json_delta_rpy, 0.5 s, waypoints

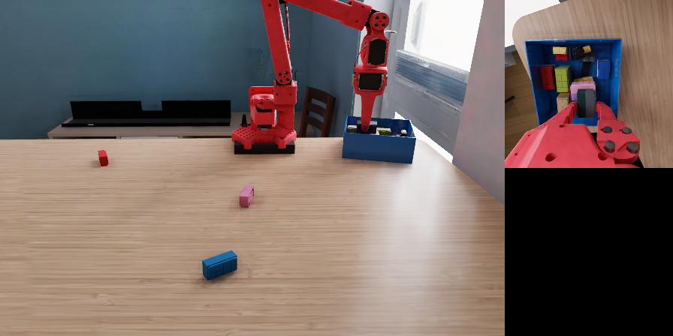R 19 162 53, 0 1 -100, 96 -28 0, 22. Camera 653 -26 238, -92 1 -38, 1 100 0

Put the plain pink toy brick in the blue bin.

{"arm": {"position": {"x": 1.2, "y": -1.4, "z": 25.8}, "rotation": {"roll": -1.2, "pitch": 0.1, "yaw": 0.0}, "grip": 0.21}}
